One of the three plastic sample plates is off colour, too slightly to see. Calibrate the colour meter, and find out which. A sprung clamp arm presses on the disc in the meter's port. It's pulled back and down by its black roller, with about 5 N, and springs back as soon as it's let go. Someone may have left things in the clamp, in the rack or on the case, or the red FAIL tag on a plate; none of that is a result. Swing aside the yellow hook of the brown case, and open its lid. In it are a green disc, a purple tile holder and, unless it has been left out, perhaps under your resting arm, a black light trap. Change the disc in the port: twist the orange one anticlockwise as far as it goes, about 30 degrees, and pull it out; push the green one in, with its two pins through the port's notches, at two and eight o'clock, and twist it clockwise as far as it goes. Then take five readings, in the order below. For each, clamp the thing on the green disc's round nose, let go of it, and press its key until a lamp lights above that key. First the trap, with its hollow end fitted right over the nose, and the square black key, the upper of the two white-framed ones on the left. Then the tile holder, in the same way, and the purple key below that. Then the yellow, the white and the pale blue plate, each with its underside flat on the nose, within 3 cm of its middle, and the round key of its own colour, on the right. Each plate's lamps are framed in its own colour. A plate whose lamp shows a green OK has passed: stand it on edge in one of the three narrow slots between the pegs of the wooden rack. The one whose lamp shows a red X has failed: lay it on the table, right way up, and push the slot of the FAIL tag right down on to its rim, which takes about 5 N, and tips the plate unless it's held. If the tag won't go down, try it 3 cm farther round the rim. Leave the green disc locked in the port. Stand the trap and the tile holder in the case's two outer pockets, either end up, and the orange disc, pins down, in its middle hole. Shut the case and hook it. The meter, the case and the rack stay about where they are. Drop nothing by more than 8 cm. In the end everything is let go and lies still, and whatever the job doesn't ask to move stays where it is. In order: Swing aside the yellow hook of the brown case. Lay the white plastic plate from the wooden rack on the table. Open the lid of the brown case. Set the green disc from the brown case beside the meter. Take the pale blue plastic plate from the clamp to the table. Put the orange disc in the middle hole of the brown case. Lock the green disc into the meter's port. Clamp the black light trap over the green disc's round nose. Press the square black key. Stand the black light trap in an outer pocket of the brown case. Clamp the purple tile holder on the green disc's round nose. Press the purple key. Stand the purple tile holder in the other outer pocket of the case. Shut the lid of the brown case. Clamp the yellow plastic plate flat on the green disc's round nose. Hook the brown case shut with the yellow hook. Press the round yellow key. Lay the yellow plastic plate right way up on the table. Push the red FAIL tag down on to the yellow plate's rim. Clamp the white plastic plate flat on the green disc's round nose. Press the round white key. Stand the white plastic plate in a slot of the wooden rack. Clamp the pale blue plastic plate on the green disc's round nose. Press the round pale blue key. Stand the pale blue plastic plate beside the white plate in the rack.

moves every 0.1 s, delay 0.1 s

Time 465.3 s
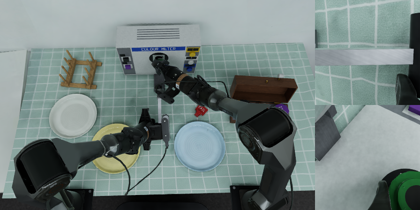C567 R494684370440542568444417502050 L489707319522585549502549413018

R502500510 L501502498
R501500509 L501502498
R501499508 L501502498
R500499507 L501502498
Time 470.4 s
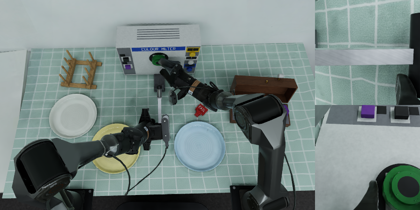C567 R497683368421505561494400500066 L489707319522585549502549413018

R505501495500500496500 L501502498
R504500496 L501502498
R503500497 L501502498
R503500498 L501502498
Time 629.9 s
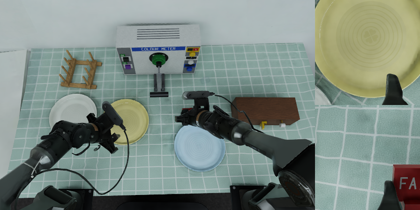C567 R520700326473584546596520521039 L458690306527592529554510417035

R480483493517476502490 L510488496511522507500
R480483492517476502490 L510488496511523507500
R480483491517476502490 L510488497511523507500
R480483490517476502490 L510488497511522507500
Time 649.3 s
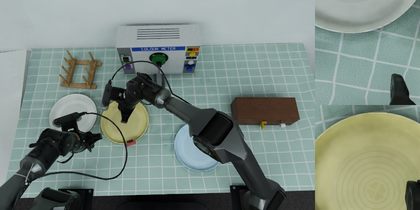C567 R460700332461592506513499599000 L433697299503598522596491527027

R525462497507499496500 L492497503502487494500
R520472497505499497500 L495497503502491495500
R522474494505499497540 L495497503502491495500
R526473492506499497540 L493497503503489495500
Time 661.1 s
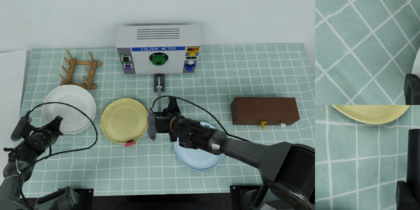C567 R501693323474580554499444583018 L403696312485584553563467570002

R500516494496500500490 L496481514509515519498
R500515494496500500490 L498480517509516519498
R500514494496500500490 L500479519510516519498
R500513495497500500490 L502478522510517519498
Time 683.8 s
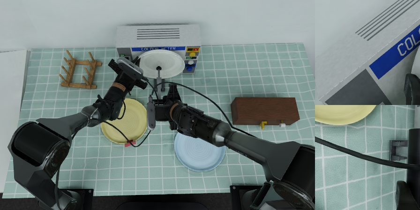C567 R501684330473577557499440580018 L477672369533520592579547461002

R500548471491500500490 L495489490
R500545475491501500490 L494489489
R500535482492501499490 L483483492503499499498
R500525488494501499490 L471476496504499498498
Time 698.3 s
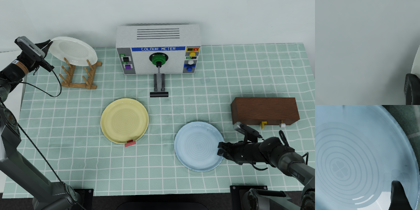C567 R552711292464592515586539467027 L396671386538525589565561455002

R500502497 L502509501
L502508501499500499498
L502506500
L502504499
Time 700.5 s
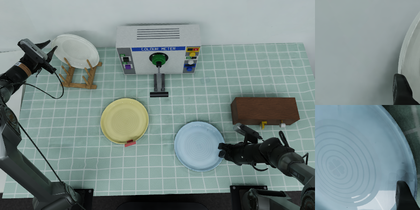C567 R552712291464592514586539466011 L396674384538526589566559454023

R499500504 L521494473498500509517
R499499502 L534497478498501511507
R499499501500500500490 L539500481498500512500
R499499501500500500490 L538501483497499512500
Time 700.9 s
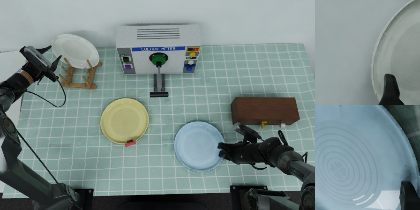C567 R552712292463592514586539467002 L406672375537532587560563452039

L536502483497499513500
L523501489498499509500
L523501488498499509500
L527501485498499510500
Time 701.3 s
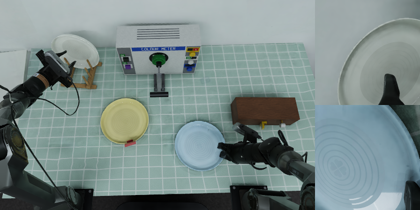C567 R552712292463592514586539467002 L417673371533538586553568449039

L533501482498499511500
L524500487499499509500
L523500486498499509500
L526500483497500509500
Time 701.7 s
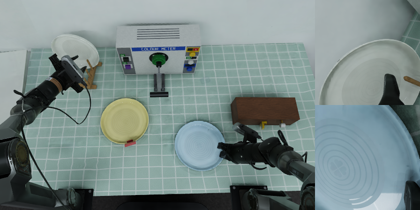C567 R552712292463592514586539466002 L427673366529543585547572448039

L532501480497500511500
L523500485498500508500
R501491501 L521500483497500508500
R501483502 L524499480496501509500
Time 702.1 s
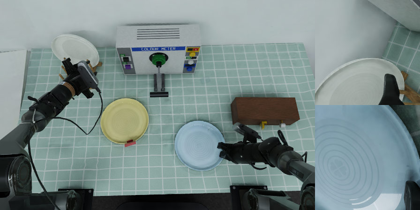C567 R552712292464592515585539466002 L437674360526548584539574445039

R499477501 L530499476496502511500
R498482499 L521499482497501508500
R500484506504497498499 L520499481497501508500
R501484513508495495499 L522498477495502508500
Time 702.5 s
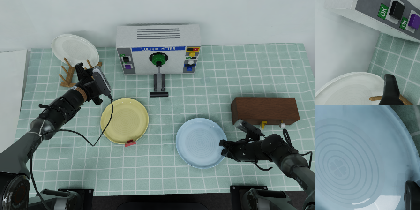C567 R552706293465592515586538466002 L446673354524554581532574441039

R502481520511494494499 L528497473494504510500
R502486515509495495499 L519497480496502508500
R502488517510495495499 L517495479495503508500
R501488520511494494499 L521491477495504508500
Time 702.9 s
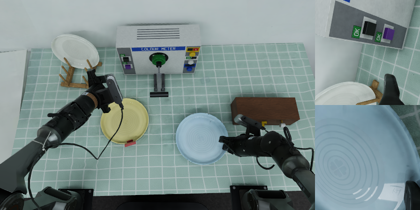C567 R553702298469593521590536474002 L455674345522561576523572435039

R501486525514494493499 L527489473494507509500
R501489520511495495499 L519490482496505506500
R501488520512495495499 L518489481495505506500
R500486523513494495499 L522487478493506506500
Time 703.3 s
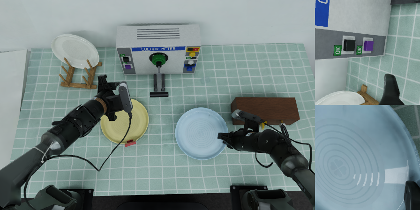C567 R553700303473592529593533483002 L463672337522568569513569428039

R500484527515493493499 L527485473492508507500
R501487521512495495499 L518488481495505505500
R501487521512495495499 L522491488497503504500
R500486522513495494499 L530492493499502503500
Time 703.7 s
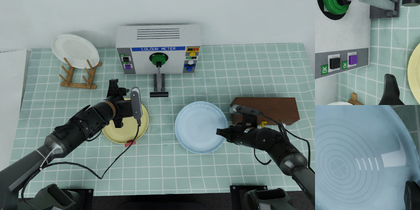C567 R553697310476590538595529492002 L471669330524575562504563422039

R499483527515493493499 L538493495499502502500
R500486521511495495499 L525496499
R499484524513495494499 L523503506
R498483529516493492499 L527509513
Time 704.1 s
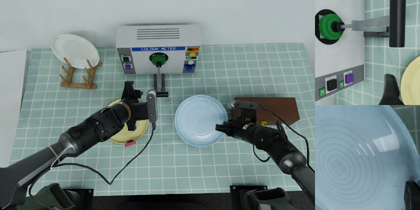C567 R552693316479586547597524501002 L482669328525576560502561421039

R499486525514494493499 L522507512
R499484529515493493499 L513507514
R498481532517492492499 L507508516
R496478537520490490499 L507510519
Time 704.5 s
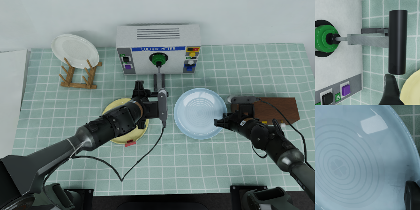C567 R552689324481579558598515511002 L488674331523578559501560420039

R495475539522490489499 L507512520503500500500
R494474539523489489499 L505505516503500500500
R493474539523489490499 L503501511
R492473538523489490499 L501496508503500500460
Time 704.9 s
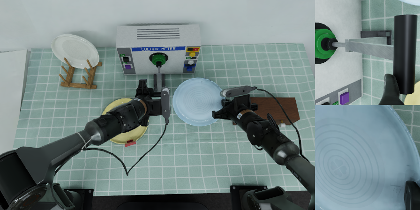C567 R551683336482567572597500523002 L489678334522578559501560420039

R492471537523489490499 L501495507503500499460
R492470537523488491499 L501498503501500500476
R492469537524488491499 L501501500500500501483
R491468536524488492499 L501501500500501501483
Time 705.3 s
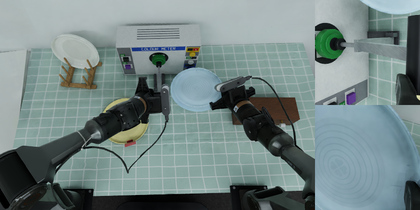C567 R548676347478551583592483535002 L489677336523576561502563422018

R491467536523489492499 L501501500500500501483
R491467535523489492499 L501508493499501501490
R491467534524488492499 L501515485497501501490
R490468532524488492499 L501524477496500500490
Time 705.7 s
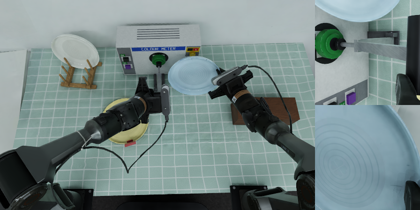C567 R545668358471534590586468540002 L489677335523576561502562422018

R489469530524488493499 L502532471494501501490
R492476520517492495499 L502537471494500501490
R496483510510495497499 L502540472493500501490
R499489504505498499499 L502543474493500500490
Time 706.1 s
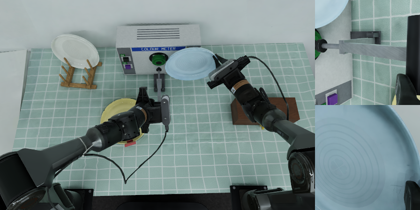C567 R542663366463520591579456542002 L489684328523578558502560420018

R501492503504499500499 L501547475492501500490
R490497502503500501499 L501537482494500500490
R479501502503500501499 L501525489496500501490
R468505502503501501499 L501515495497500501490
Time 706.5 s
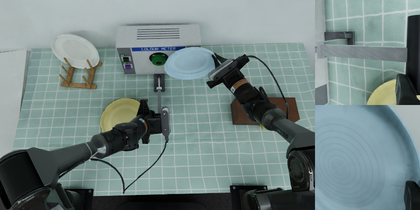C567 R539664366462520590578455543002 L489693322523580555502556417018

R463507502504501501499 L501511497
R466505503504502501499 L501511497
R469503504504502501499 L501511497
R473501504504502501499 L501510497
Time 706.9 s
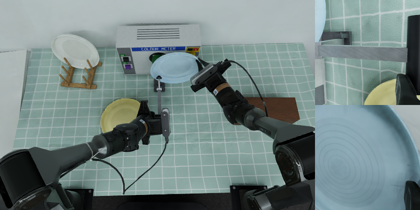C567 R526669365462521590578455544002 L489693322523581554502556417018

R476500504504501501499 L500510497
R480498503504501501499 L501510497
R487496503504501501499 L501510497
R490495505504501500499 L501510497
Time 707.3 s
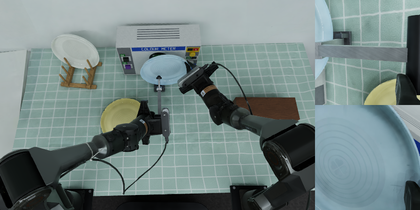C567 R518672365461521590578455544002 L489693322523581554502556417018

R492494506504501500499 L501510497
R492494507504501501499 L501510497
R493494506503501501499 L501510497
R493494506503501501499 L501510497
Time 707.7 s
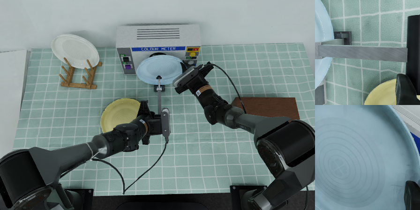C567 R515673366461520590578455544002 L489693322523581554502556417018

R493494506503501501499 L500510497
R493495506503501500499 L501510497
R496494504503501500499 L501510497
R499493503503501500499 L501510497
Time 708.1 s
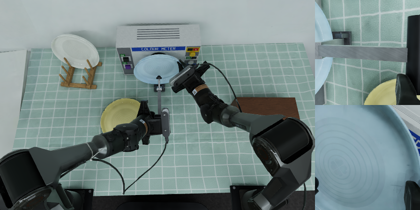C567 R513674367461520590578454543002 L489693322523581554502556417018

R500493503503501501499 L501510497
R501493503503501501499 L501510497
R501492503503501501499 L501510497
R501491503503501501499 L500510497
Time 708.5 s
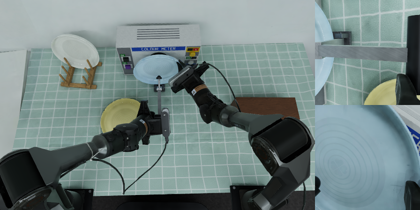C567 R513674367462520590578454544002 L489693322523581554502556417018

R501491503503501501499 L501510497
R501491503503501501499 L501510497
R501491503503501501499 L501510497
R501491503503501501499 L501510497
R501492502503501501499 L501510497
R501494501 L501510497
R500496501 L501510497
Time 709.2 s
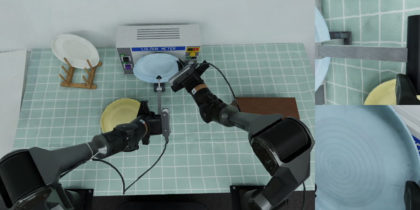C567 R513673368462519591578454542002 L489693322523581554502556417018

R500497500 L501510497
R500497500 L501510497
R500498500 L501510497
R499498500 L501510497
R499498500 L501510497
R500498500 L501510497
R500498500 L501510497
R500498500 L501510497
R500498500 L501510497
R500498500 L501510497
R500498500 L501510497
L501510497
L501510497
L500510497
R500499503501500498499 L501510497
R499499506501501497499 L501510497
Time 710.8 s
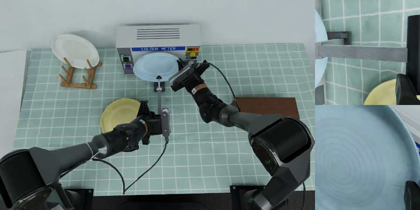C567 R513672368462518591578454541002 L489693322523581554502556417018

R499499508501501496499 L501498503500500501490
R500502509500501496499 L500487508501500501490
R500506505498501497499 L500476516503500501490
R500508502497500498499 L500471520504500501490
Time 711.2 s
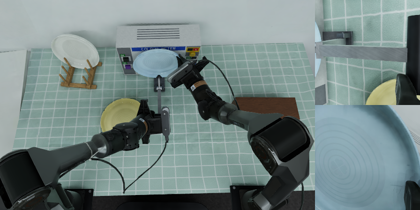C567 R512670370463516592577450539002 L489690324523580555502556417018

R500508501497500499499 L500475518504500501490
R501507501 L500481517504500501490
R501507501 L500485515
R501507501 L500489513502500501490
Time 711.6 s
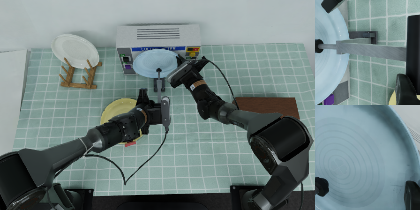C567 R512670370463516592577450540002 L489682330523577559502560420018

R501507501 L500492510
R501507501 L501496506
R501506501 L501498505500500501490
R501505501 L501498504
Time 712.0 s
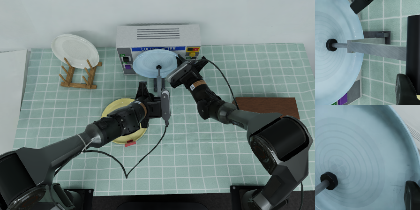C567 R512671371463517591577450540002 L489679333523576560502562421018

R501503500 L501498504501500501490
R501502500 L501498505
R501502500 L501497505
R501502500 L501498504
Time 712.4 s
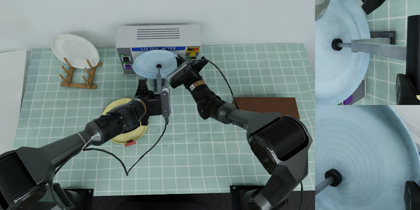C567 R512671371463518591577450540002 L489677335523576561502563422018

R501502500
R501502500 L501500501500500501522
R501502500 L501500501500500501522
R501502500 L501500501501500501517
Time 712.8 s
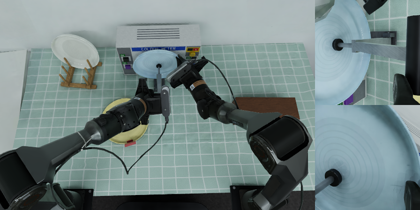C567 R512671371463518591577450540002 L489677335523576560502562421038

R501502500 L500499502
R501502500 L499499503
R501502500 L499499503
R501502500 L499499503
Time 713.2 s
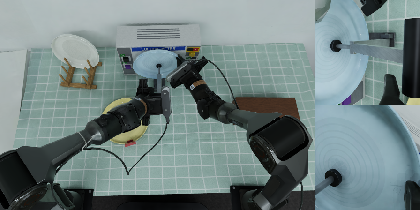C567 R512671371464518591577450540002 L490678335523576560502561421039

R501502500500500499525 L499499503
R501502500500500499525 L499499503
R501502500500500499516 L499499503
L499499502
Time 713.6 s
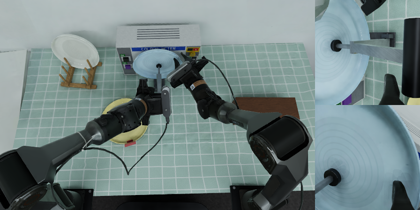C567 R513671371464518592577450540026 L490678335523576561502562421039

L499499502
hold
hold
hold
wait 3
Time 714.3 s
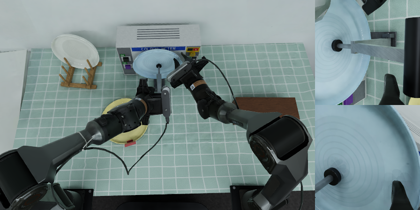C567 R513672371464518591577450540026 L490678335523576561501562422039

R505499487 L496489493500500499500
R509497475499500501500 L492478485
R513504473496502507500 L486471488501498492488
R514508479494504514500 L481470493501496485488
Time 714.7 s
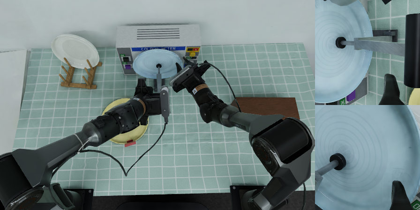C567 R516674365464521591577451542026 L488672333524575562503563423033

R513514488493506519474 L481478504502494480495
R512517494492507521474 L483484514503494478500
R512520498492507521489 L488489520505494477500
R513525500491507521500 L490492524506494477500
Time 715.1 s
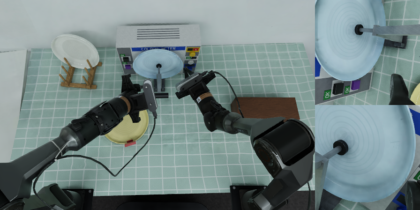C567 R520680362467523592588472538000 L481668337534568565523562425028

R511526501491506520500 L491494524508494477500
R509526501491506520500 L491495524508493477500
R507524504491506520500 L491497523509492478500
R506524506492506521500 L491499522508490479500
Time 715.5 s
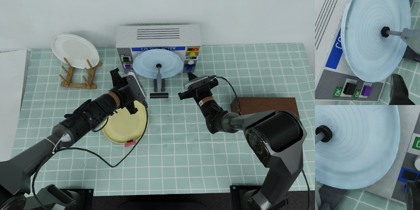C567 R524689363470526592594495532000 L478667344543553573543559432028

R504523509492506521500 L489500521510489481500
R502520511493506522500 L487500521510487481500
R501517513494506522500 L487500519511486482500
R501517512495506522500 L487499518511486483500
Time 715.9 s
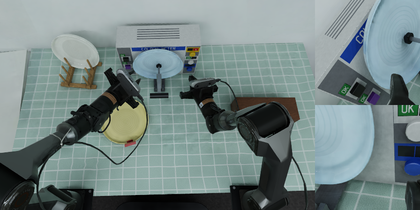C567 R526699366471529591595520523000 L476668351542537583563554444028

R500509516497504515500 L487499516511486485500
R499501518499501508500 L488498512510488487500
R498496519501500503500 L491498508508490490500
R497497513 L493498505506493493500
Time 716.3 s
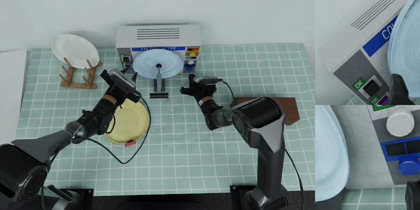C567 R526701371472527592593532519000 L472669356535523591577549458028

R497500506 L497499505504495496500
R498501502 L499499506502497497500
R498500501 L500500507
R498500501 L501497509
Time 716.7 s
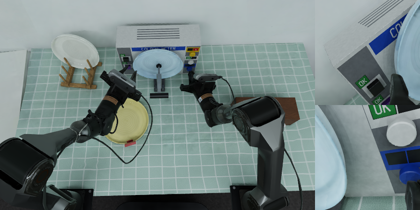C567 R526701372472528592593532519000 L472671357532521592579547461028

R498499501 L501495510
R498499501 L501495510
R498499501 L500496507
R498499501 L499496504
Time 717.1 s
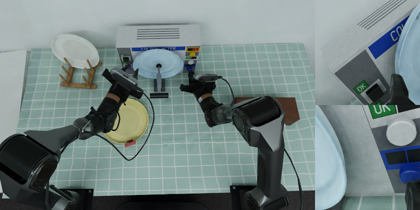C567 R526701372472528592593532519000 L473671359532521592580547462028

R498499501 L498496503
R498499501 L498495502
L498495502
L497496502
